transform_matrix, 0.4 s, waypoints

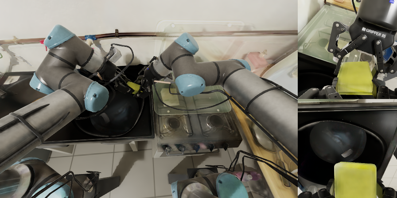R 421 29 251, 0 59 -81, -100 0 0, 73. L 421 54 277, 1 -60 -80, -94 -27 19, 61. Camera 77 -2 745, 50 -5 -86, -5 -100 3
right matrix: -0.002 -1.000 -0.002 0.421 -0.809 0.000 0.588 0.029 -0.588 0.003 -0.809 0.251; gripper: 0.073
left matrix: 0.331 -0.944 0.006 0.421 -0.756 -0.268 -0.597 0.054 0.565 0.193 -0.802 0.277; gripper: 0.061

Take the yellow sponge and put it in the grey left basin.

right matrix: -0.040 -0.999 0.033 0.420 -0.809 0.052 0.586 -0.024 -0.587 -0.003 -0.810 0.300; gripper: 0.048
left matrix: 0.330 -0.944 0.006 0.412 -0.754 -0.267 -0.600 0.083 0.568 0.193 -0.800 0.276; gripper: 0.020
